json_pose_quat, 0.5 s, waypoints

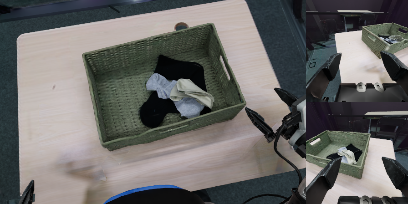R 228 -286 191, 89 35 -29, 35 -93 -6, 82. L 167 279 181, 89 -38 -24, -37 -93 6, 82. Camera 83 -2 734, 33 -7 -94, -20 -98 0
{"right": {"position": [0.228, -0.286, 0.191], "rotation": [0.131, -0.793, -0.125, -0.582], "gripper": 0.082}, "left": {"position": [0.167, 0.279, 0.181], "rotation": [0.139, 0.777, -0.134, 0.599], "gripper": 0.082}}

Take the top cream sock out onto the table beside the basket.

{"right": {"position": [0.244, -0.274, 0.183], "rotation": [0.136, -0.816, -0.200, -0.525]}}
